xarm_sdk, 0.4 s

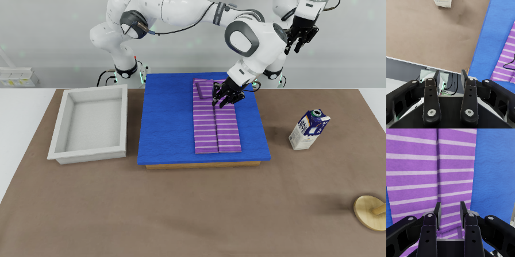R 429 61 181, 3 -45 -89, 4 -89 45, 32. L 274 345 319, 0 -1 -100, 25 -97 0, 42. Camera 1051 -45 882, -58 1 -81, 0 100 1
right.set_servo_cartesian([428.9, 61.3, 181.4, 153.5, -0.3, 3.0])
right.set_gripper_position(309)
left.set_servo_cartesian([274.2, 344.7, 318.9, 179.7, 0.2, 14.3])
left.set_gripper_position(406)

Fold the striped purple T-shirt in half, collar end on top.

right.set_servo_cartesian([443.6, 34.7, 214.2, 163.3, -1.3, 18.4])
right.set_gripper_position(314)
left.set_servo_cartesian([270.5, 321.0, 300.3, 179.7, -0.1, 2.5])
left.set_gripper_position(404)
